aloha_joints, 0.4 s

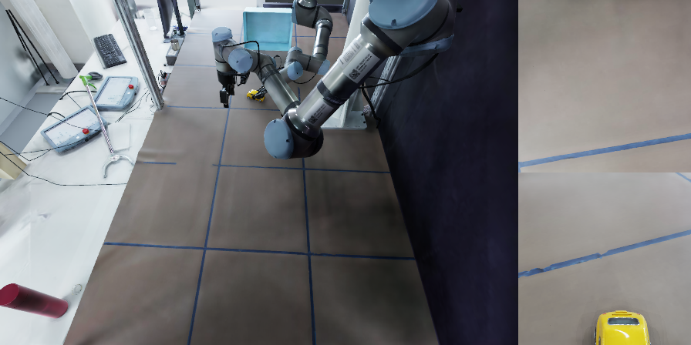R joints 13 -52 88 -93 55 103, 454 -105 22, 66 -25 -71, -36 -93 0, 44. L joints -47 -136 -91 -78 -122 137, 562 161 194, 0 0 -100, 19 98 0, 87. Camera 388 1143 1012, 2 -58 -81, -100 -4 0
[-0.828, -2.375, -1.593, -1.357, -2.121, 2.397, 0.99, 0.234, -0.906, 1.536, -1.624, 0.960, 1.802, 0.50]

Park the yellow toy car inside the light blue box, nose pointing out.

[-0.828, -2.375, -1.593, -1.357, -2.121, 2.397, 1.00, 0.238, -0.900, 1.570, -1.676, 0.966, 1.819, 0.04]
